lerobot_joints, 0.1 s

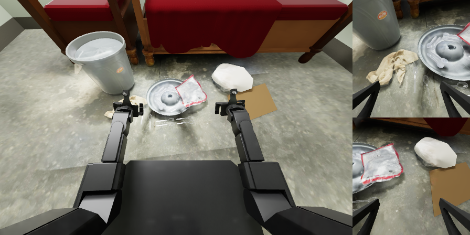R joints -5 8 1 -86 0 1 34, 603 -264 295, 84 -7 -54, 1 -99 14, 99. L joints 5 -8 1 85 -1 1 -34, 598 278 286, 82 12 -56, 4 -99 -15, 99. Torso joints 300. Base. Camera 218 25 815, 49 -1 -87, 0 -100 1
{"right_j1.pos": -5.1, "right_j2.pos": 8.4, "right_j3.pos": 0.6, "right_j4.pos": -86.1, "right_j5.pos": -0.4, "right_j6.pos": 0.6, "right_j7.pos": 34.3, "right_grip.pos": 99, "left_j1.pos": 4.7, "left_j2.pos": -7.7, "left_j3.pos": 0.9, "left_j4.pos": 85.0, "left_j5.pos": -1.1, "left_j6.pos": 0.6, "left_j7.pos": -34.3, "left_grip.pos": 99, "t1.pos": 300.0, "forward.pos": 0.0, "left.pos": 0.0, "turn_left.pos": 0.0}

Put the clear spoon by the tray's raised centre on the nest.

{"right_j1.pos": -5.1, "right_j2.pos": 8.4, "right_j3.pos": 0.6, "right_j4.pos": -86.1, "right_j5.pos": -0.4, "right_j6.pos": 0.6, "right_j7.pos": 34.3, "right_grip.pos": 99, "left_j1.pos": 4.7, "left_j2.pos": -7.7, "left_j3.pos": 0.9, "left_j4.pos": 85.0, "left_j5.pos": -1.1, "left_j6.pos": 0.6, "left_j7.pos": -34.3, "left_grip.pos": 99, "t1.pos": 300.0, "forward.pos": 9.3, "left.pos": -2.9, "turn_left.pos": -0.3}
